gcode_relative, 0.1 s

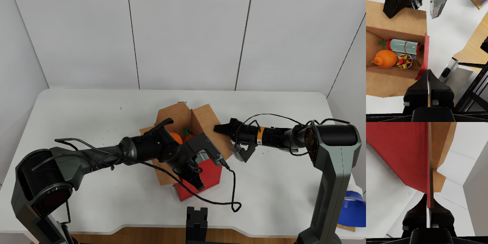R 395 -94 137, 37 88 -28, -17 37 92, 3. L 219 -8 172, 21 -32 -92, -84 -54 -1, 0. Camera -235 9 980, 62 1 -79, 2 -100 0

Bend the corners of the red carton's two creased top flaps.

T1 G91 G1 X0.0 Y0.0 Z0.0 A0.0 B0.0 C0.0 S0.0
T2 G91 G1 X-0.3 Y1.1 Z1.0
